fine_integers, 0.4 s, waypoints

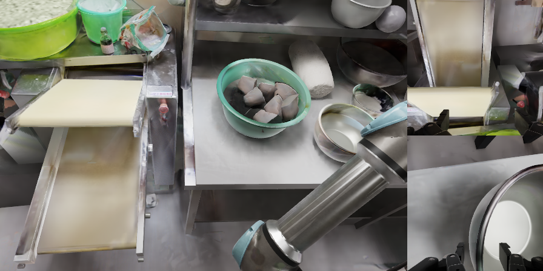R 534 -819 115, 8 32 -94, 25 91 33, 50. L 375 365 435, 48 1 -88, -1 100 1, 87. Camera 1 -3 875, 57 -13 -81, -8 -99 11
53443,-81869,11466,4052,30358,5178,4968,37466,36519,43518,-48,26430,193,8742

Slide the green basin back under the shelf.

51497,-76920,17562,3349,29212,3732,5022,37467,36518,43519,-48,26430,193,8748
